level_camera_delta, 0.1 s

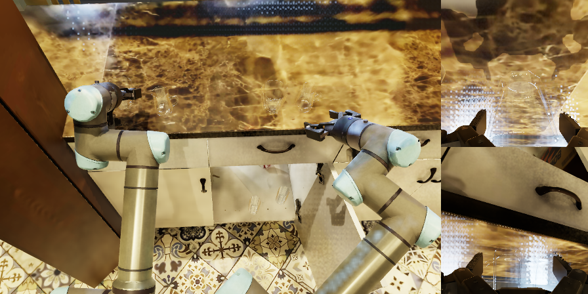R 283 815 595, -35 61 71, -90 0 -44, 87. L -313 799 691, -3 70 72, -100 0 -4, 87. Camera 860, 0 85 52, 100 1 0

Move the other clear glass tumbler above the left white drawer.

R500511489499506499501 L500506507500500500496
